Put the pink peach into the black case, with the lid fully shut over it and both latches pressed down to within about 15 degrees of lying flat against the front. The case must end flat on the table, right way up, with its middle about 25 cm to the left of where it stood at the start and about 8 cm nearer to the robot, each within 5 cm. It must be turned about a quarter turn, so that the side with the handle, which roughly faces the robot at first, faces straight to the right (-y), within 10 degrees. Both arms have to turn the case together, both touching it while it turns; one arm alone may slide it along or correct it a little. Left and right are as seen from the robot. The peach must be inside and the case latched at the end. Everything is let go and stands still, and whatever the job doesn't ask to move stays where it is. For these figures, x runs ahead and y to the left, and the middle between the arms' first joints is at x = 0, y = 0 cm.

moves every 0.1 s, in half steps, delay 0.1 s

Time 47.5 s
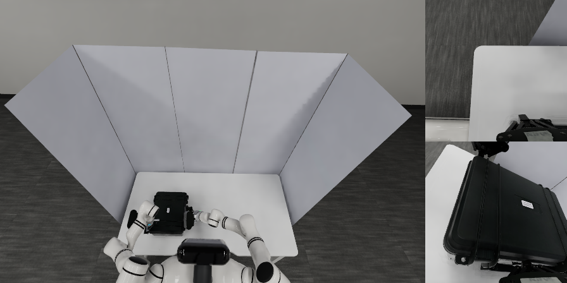C550 R464826372445574539497452588000e549736319 L406822345473596499497500600000e405745299

R465496488 L479500496
R468496489 L482500497
R468496489500496504500 L483500498
R468496489500496504500 L482500497
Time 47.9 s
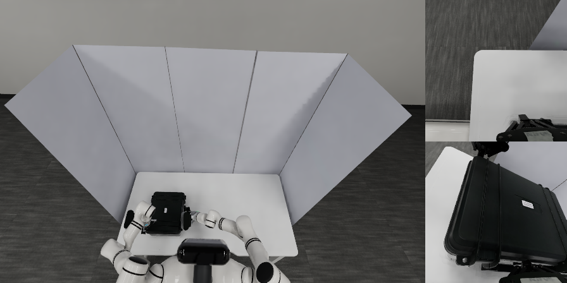C550 R460827372445574539497452588000e545736318 L402822345473596499497500600000e403744298

R469494491 L484500496
R471494489 L484500496
R472494488502496503500 L486502496
R475496489 L487502498
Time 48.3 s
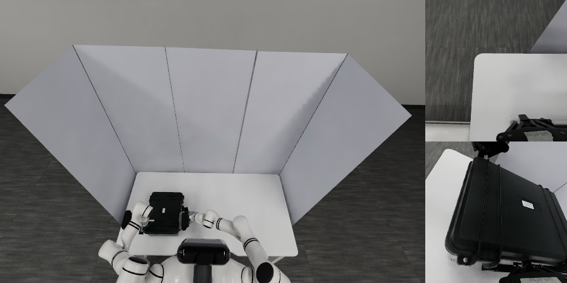C550 R457826371444574539497452587000e542736318 L400822344473596499497500600000e401744297

R476496491 L489500497
R476496491 L489500497
R478494490 L492500498
R481496491 L493500500
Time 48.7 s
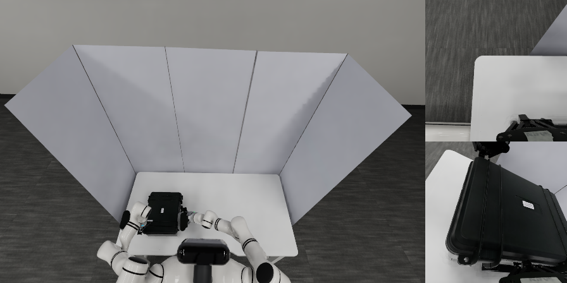C550 R455826371444573539496451587000e540736317 L398822344472596499497500600000e400743296

R481496491 L495500499
R481496491500498504500 L494500497
R482496490 L494500497
R485496490
